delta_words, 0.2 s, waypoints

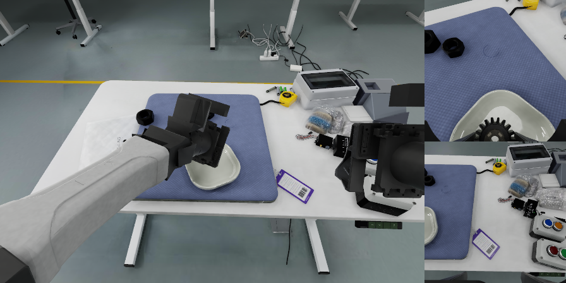R 260 325 192, 1 66 75, 100 0 -2, 74. L -17 467 343, 32 68 66, 90 0 -44, 50. Camera 548, -1 77 64, 100 1 0

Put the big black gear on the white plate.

R right 0 L right 13 down 9 away 9 tipnear 1 cw 1 tipleft 1 close 42
